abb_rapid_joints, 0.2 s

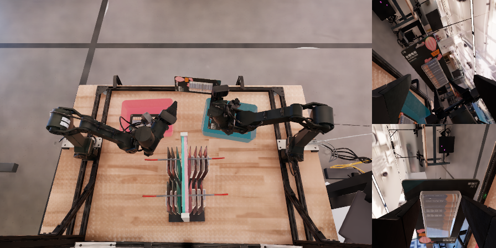R joints -10 96 53 16 66 116, 228 -106 215, 97 19 -18, -18 1 -98, 50. L joints -4 98 45 55 -69 -62, 130 68 241, 90 -43 3, -20 -37 91, 79. Camera -312 -7 1026, 42 2 -91, 1 -100 -1
T_ROB_R: MoveAbsJ [-10.3,95.6,53.1,16.3,65.8,116.0], vmax, fine, tool0;
T_ROB_R: g_MoveTo 50.0;
T_ROB_L: MoveAbsJ [-3.8,98.3,44.9,55.5,-68.8,-62.4], vmax, fine, tool0;
T_ROB_L: g_MoveTo 78.7;

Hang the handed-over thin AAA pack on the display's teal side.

T_ROB_R: MoveAbsJ [-10.0,97.7,55.1,18.2,68.0,114.0], vmax, fine, tool0;
T_ROB_R: g_MoveTo 7.8;
T_ROB_L: MoveAbsJ [-2.2,100.7,48.5,53.1,-70.7,-66.4], vmax, fine, tool0;
T_ROB_L: g_MoveTo 79.4;
